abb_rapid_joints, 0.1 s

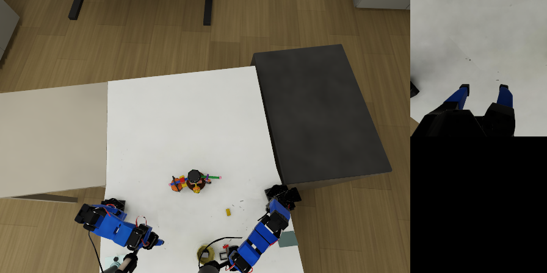R joints -29 30 -22 79 58, -177 -112 56, -5 7 -100, 99 11 -4, 20. L joints 21 -15 17 85 -4, -85 148 93, -2 -3 -100, -58 -82 4, 45. Camera -25 -43 894, 33 -1 -94, -8 -100 -1
T_ROB_R: MoveAbsJ [-29.1,29.5,-22.4,78.9,57.6], vmax, fine, tool0;
T_ROB_R: g_MoveTo 20.2;
T_ROB_L: MoveAbsJ [21.0,-15.0,17.5,85.0,-4.4], vmax, fine, tool0;
T_ROB_L: g_MoveTo 44.7;

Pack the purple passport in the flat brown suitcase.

T_ROB_R: MoveAbsJ [-30.1,30.8,-20.9,76.4,56.5], vmax, fine, tool0;
T_ROB_R: g_MoveTo 9.8;
T_ROB_L: g_MoveTo 45.6;
